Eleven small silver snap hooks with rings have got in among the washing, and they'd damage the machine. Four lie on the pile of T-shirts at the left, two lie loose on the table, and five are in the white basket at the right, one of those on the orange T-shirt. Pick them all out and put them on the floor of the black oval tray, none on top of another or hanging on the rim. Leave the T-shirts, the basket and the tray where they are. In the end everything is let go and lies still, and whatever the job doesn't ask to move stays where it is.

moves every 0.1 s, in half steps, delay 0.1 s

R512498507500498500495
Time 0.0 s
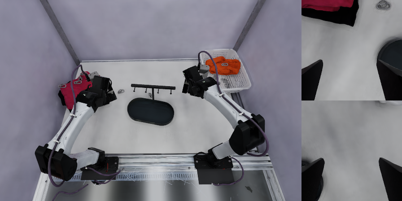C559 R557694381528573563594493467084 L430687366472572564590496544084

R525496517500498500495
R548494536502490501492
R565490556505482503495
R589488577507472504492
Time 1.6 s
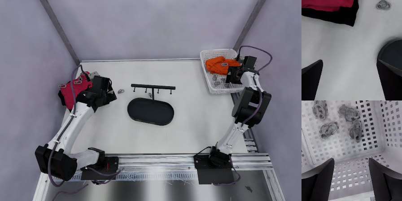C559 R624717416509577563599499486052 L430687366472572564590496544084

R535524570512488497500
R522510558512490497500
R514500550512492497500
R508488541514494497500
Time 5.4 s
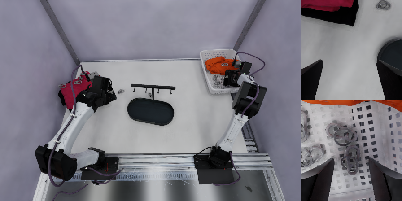C559 R626735424504577564600502491052 L430687366472572564590496544084

R498504507
R498500507
R498500507
R499500506
R499500506
R498500507
R498500507
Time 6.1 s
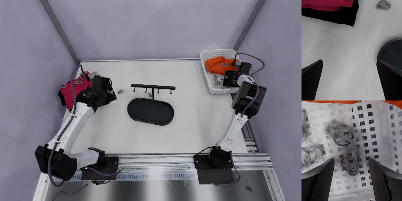C559 R626735425505576564600502490052 L430687366472572564590496544084

R499502504
hold
hold
hold
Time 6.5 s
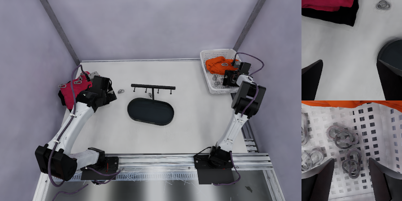C559 R625735426505576565599503490052 L430687366472572564590496544084

hold
hold
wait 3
R500502498498500500460
R500502498498500500460
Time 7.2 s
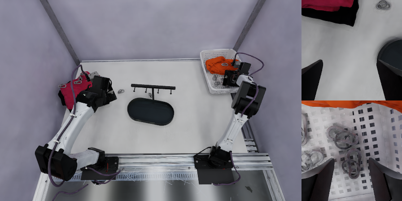C559 R625735426505576565599502490043 L430687366472572564590496544084

R500502498498500500460
R500502498499500502471
R499502496499500502471
R500500498498500500471
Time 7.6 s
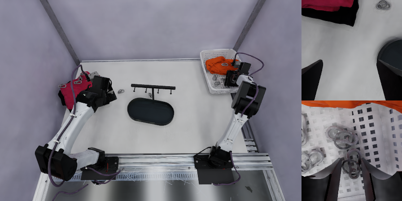C559 R625735426505575565599502490029 L430687366472572564590496544084

R505472513510500498490
R511446528521500493490
R514418532526500489490
R514390532530500489490
R510390522526500489490
R505390513522500490490
R505404511519500493490
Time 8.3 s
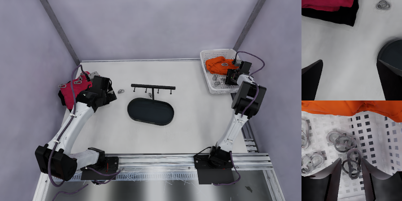C559 R626730427507572569599500490029 L430687366472572564590496544084

R504426509515500494490
R501444506511500495490
R501450506511500495490
R501450506511500495490
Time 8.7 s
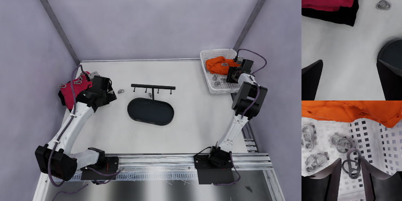C559 R626727428507570571599500490029 L430687366472572564590496544084

R501450506511500495490
R499436502512500497490
R495428497510500498490
R473424484508500500490
R453430468506500501490
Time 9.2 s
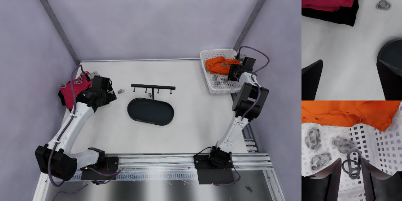C559 R626716428509566575599498489029 L430687366472572564590496544084

R415432449507500504490
R386430439509498504490
R369434435514500505490
R367436438517502504490
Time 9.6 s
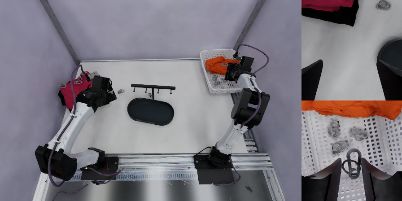C559 R611706418506564577600500491029 L430687366472572564590496544084

R372456439519506504490
R378472437520508505490
R380490437520508505490
R380498437520510505490
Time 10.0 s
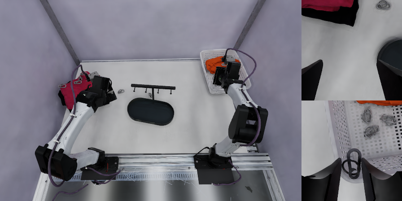C559 R588700404503558581600503494029 L430687366472572564590496544084

R381504441522510505490
R381508442522512507490
R382514444523514509490
R384518448523516511490
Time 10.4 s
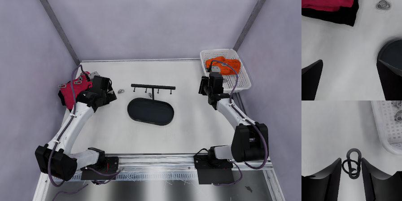C559 R565703391500553585600506497029 L430687366472572564590496544084

R381520451522516513490
R380522453522516513490
R379524457520516516490
R377526460518516516490
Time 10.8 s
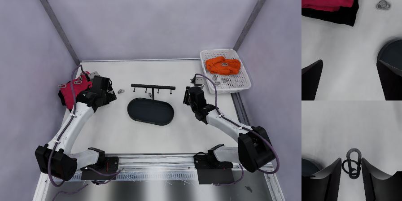C559 R542707380494546589599511501029 L430687366472572564590496544084

R375536467516514515490
R373544469512514514490
R367548479511510512490
R362544490511508512490
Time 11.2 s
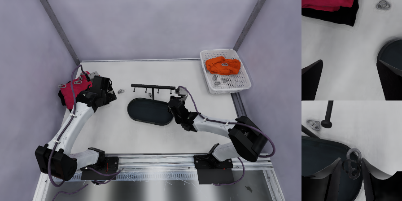C559 R521716371490544589599514504029 L430687366472572564590496544084

R374540516510508508490
R394546530509508502490
R444552534505512495490
R480558528502512489490
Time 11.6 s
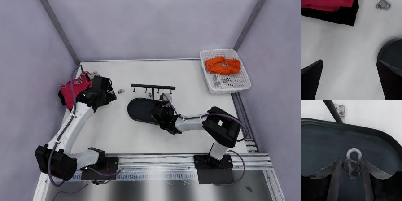C559 R503724372489544589599515505029 L430687366472572564590496544084

R500546518502510489490
R503532514502508491490
R500516516503508495490
R500510516505508495490
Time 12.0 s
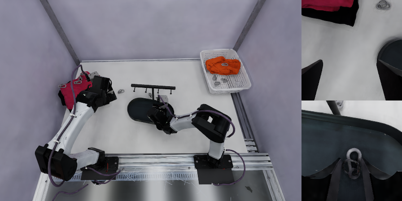C559 R504730372491546588599511504029 L430687366472572564590496544084

R500506516505508497490
R499506515505508497490
R500506516505508497490
R499506515505508497490
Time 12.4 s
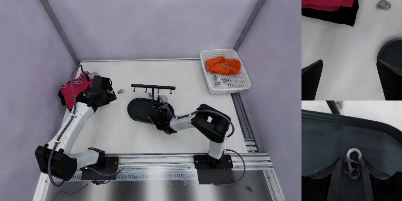C559 R504730372492546588599510503029 L430687366472572564590496544084

R499506513503506497490
R502502508
R501496506
R501496504
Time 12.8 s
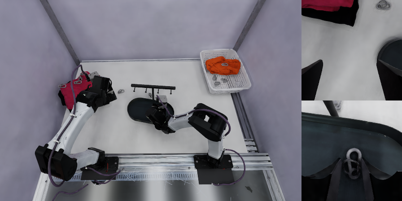C559 R504731373495545589600509501029 L430687366472572564590496544084

hold
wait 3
R501512498497500497490
R503524497497500495490
R503522497497500495514
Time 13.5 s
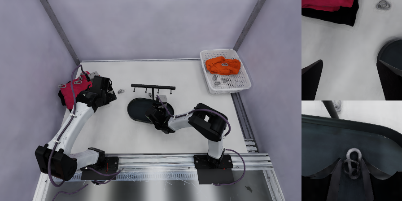C559 R503731374495545589600509501029 L430687366472572564590496544084

R505520497497500495508
R503510497497500497507
R503508497
R503508497
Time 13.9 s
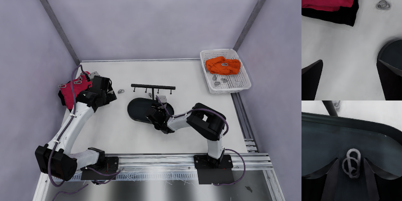C559 R503733374496545589600508501036 L430687366472572564590496544084

R503510497
R505510495
R501492498500498500500
R498474500503498505500
R501446485504498507500
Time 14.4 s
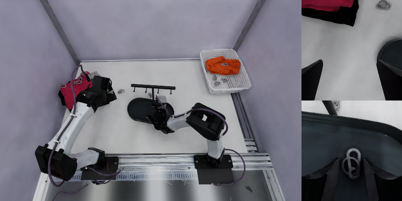C559 R504733374496545589600508500036 L430687366472572564590496544084

R502420473506496509500
R538396460505486503500
R570392448501476498500
R621428462494464483500
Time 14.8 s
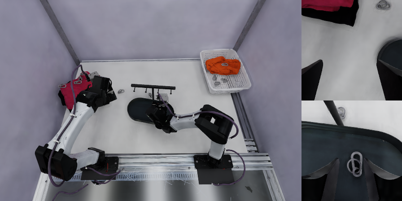C559 R506719371492541591599514503036 L430687366472572564590496544084

R642462484488456474500
R652488515483456471506
R641502521481454472506
R619500525480450476509
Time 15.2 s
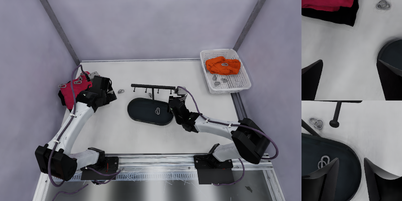C559 R532708375488544589599509510042 L430687366472572564590496544084

R605500524481448480500
R598498532479448482506
R591484544482448486500
R587464561486450491506
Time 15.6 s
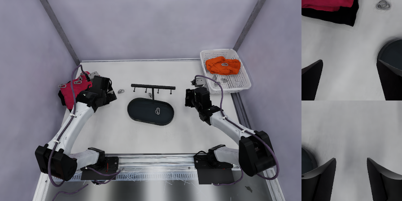C559 R557707383485554583599503516048 L430687366472572564590496544084

R584462568486450493500
R585472570484452492506
R585478572482454492500
R582484577484454492506
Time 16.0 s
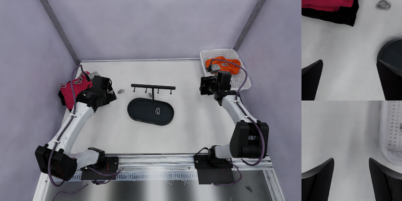C559 R578701398481561577597500524055 L430687366472572564590496544084

R581488579486456493500
R580500583490458492506
R579508588491460490500
R576534593496464491506
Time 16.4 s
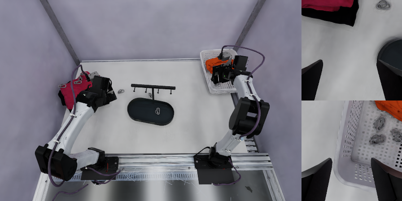C559 R597700414477567570594497533061 L430687366472572564590496544084

R573554597500468490500
R548582571499472496500
R526598549496476499500
R499588523497478503500
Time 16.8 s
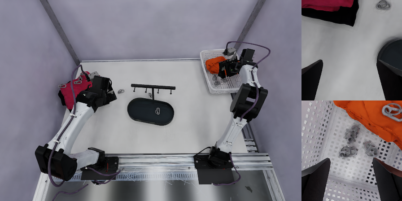C559 R611713427476572565592494540065 L430687366472572564590496544084

R487568515499480504500
R482540511503484505500
R482524509508486506500
R482510509510486506500
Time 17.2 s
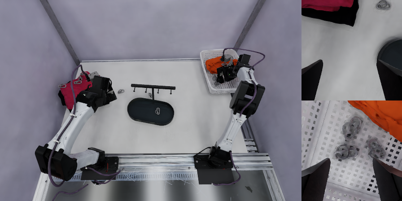C559 R612724427475575561591497542065 L430687366472572564590496544084

R481506507508486506500
R478508503506486507500
R478508501506488507500
R478508501506488509500
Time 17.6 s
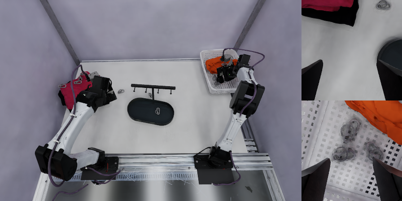C559 R612724428475575561590496543065 L430687366472572564590496544084

R480506501506488509500
R480504501504488507500
R484502502503492505500
R490500500503494503500
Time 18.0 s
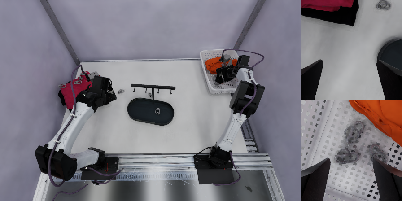C559 R610724428470573562589497546065 L430687366472572564590496544084

R496502499
hold
hold
hold
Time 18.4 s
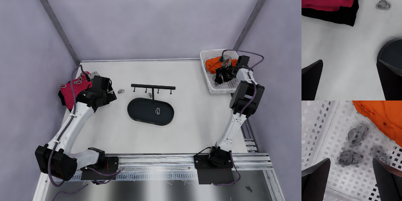C559 R609724429468572562588498548065 L430687366472572564590496544084

hold
R503510497503504503500
R503522497508504508500
R502536493504504509500
R500534498500504510500
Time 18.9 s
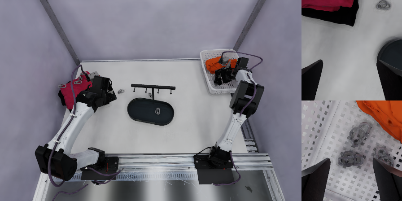C559 R608730426466572561588500548065 L430687366472572564590496544084

R502520508501504506500
R498524507498504507500
R497524503495504505500
R494518499495504505500
